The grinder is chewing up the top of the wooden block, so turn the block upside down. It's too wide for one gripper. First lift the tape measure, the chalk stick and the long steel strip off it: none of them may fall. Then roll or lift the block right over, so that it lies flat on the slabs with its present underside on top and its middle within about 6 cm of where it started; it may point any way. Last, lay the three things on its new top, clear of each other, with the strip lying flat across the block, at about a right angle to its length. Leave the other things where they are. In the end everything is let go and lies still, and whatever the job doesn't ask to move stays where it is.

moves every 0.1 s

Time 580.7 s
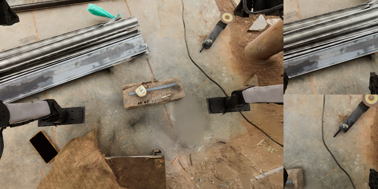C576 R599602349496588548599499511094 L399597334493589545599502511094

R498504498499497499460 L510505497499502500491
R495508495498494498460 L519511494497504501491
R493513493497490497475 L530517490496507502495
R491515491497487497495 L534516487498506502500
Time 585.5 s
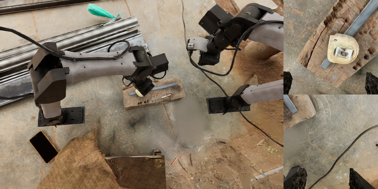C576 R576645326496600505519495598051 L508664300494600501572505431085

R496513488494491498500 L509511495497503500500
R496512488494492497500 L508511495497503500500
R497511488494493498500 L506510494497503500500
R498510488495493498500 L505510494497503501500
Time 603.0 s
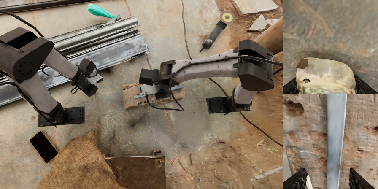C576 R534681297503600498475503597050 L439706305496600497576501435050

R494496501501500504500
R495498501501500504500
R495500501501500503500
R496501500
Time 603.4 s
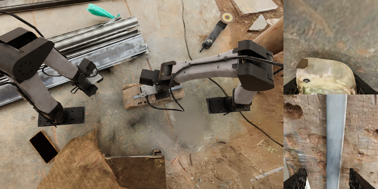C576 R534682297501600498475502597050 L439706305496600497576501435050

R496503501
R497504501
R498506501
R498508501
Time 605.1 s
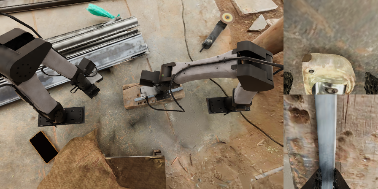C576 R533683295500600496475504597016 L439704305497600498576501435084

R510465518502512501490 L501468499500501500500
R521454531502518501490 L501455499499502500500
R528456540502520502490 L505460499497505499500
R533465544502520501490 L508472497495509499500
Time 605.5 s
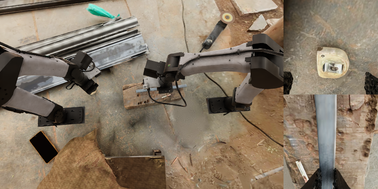C576 R536677301498600497487503599016 L440692308499600504576503435084

R538480539502517499490 L509484492492513499500
R529488524501511498490 L507492489492512499500
R528487524502510499490 L512493494494513496500
R526483529502511501490 L517494499496514494500
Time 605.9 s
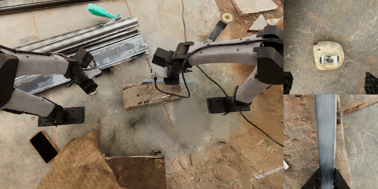C576 R547676311501600496504504600016 L441688307498600498570500429084

R530482535503513502490 L521494502497516493500
R522483529503510502490 L519496502498513494500
R522484528503509502490 L518498501497514494500
R523485530503509502490 L518499500496515493500
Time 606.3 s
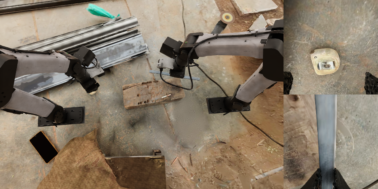C576 R553675319500600496517504599016 L445686308501600498563498422084

R529485535503511502490 L520500501495516493500
R522485529503508502490 L517501500495513494500
R521485528504507502490 L518502498495514494500
R522485529504507502490 L518502498495515494500
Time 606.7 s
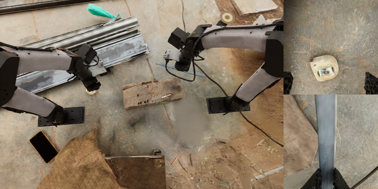C576 R561675327501600496529504596016 L448685309505600497555495416084

R528485535504510502490 L521502499495517493500
R523485529504508502490 L518502499495514494500
R522489528504507502490 L518502498495514494500
R521493529504507502490 L520502498495516493500
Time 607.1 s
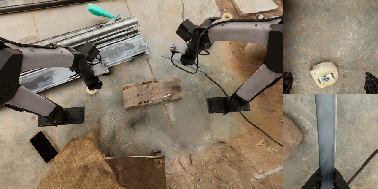C576 R569675336500600496541504591016 L452684310508600495544492410084

R522496531504508502490 L521502498495516493500
R519510528504507502490 L524501500494519492500
R511525520503503501490 L526501500494521492500
R505524512 L521502498494518493500
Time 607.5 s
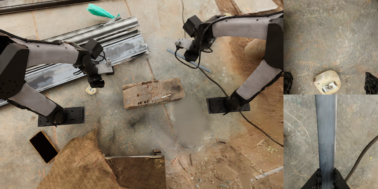C576 R575678342499600498550503587016 L457683312512599493532489406084

R502529509 L522502497494519492500
R499529510504498502490 L523502496493520492500
R498522510504498502490 L520502496494517493500
R498524509504499502490 L521502496494517492500
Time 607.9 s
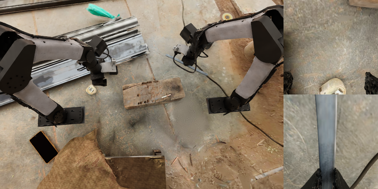C576 R576690342500600496549504587016 L462682313515598489515487402084

R497522511504499503490 L518502494494516493500
R497523511504499502490 L519503495493516493500
R498516509503499502490 L516503495494513494500
R498512509503499502490 L514504494494512494500
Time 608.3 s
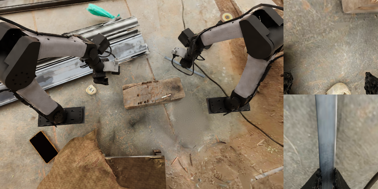C576 R575698342500600497549503587016 L465682314518597486504485401084

R498509509503499502490 L513504493494511495500
R499510508503499502490 L513504493494511495500
R500510505 L513504493494510495500
R500508505 L512504493494509495500
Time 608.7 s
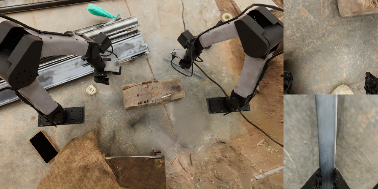C576 R575702343499600498549502587016 L467681314519597484497484401084

R499507506 L511505493494508496500
R499507507 L511505493494508496500
R500507506 L511505493494508496500
R500505505 L510505493494507496500
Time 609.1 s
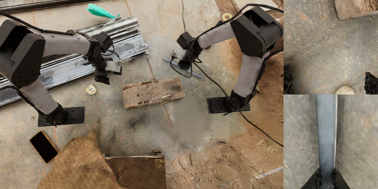C576 R575705343499600498549502587015 L468681315519597483492484402084

R500502505 L508505493495506496500
R500499505 L507505492495505497500
R500498505 L507505492495504497500
R500498504 L507505492495504497500
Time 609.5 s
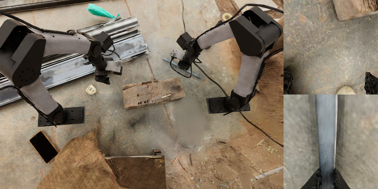C576 R575705343498600499549502587015 L469681315519597482491484402084

R501498504 L507505492495504497500
R501498504 L507505492495504497500
R501498504 L507505493495503497500
R501498504 L506505493494503497500
R501498504 L505505494495503498500
R501498503 L505503495496502498500
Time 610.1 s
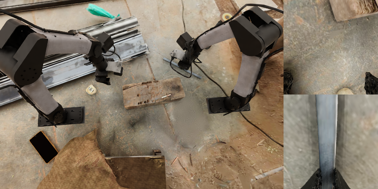C576 R575705343498600499549502587015 L469681314520596480489482402084

R501498503 L504503496497502498500
R501498503 L504503496497502498500
R500498503 L504503496497502498500
R500498503 L504503495497502498500
R500498503 L504503496497502498500
R500498503 L504503496497502498500
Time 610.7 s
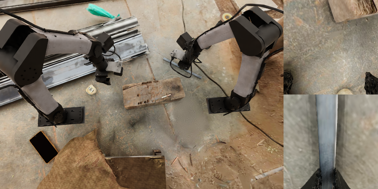C576 R575705343498600499548502587015 L470681313521596480489482402084

R500498503 L503503497497502499500
R500498503 L503503497497501499500
R500498503 L503503497
R500498503 L502502497
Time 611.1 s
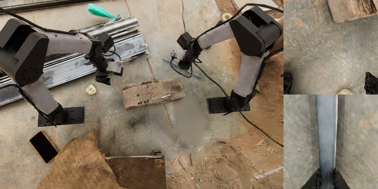C576 R575705344498600499548502588015 L470681313521596479488481402084

R499498502 L502502497
R499498502 L502503497
R498498502 L502503497
R498498502 L502503497
R498498502 L502503497
R498501502 L502503497
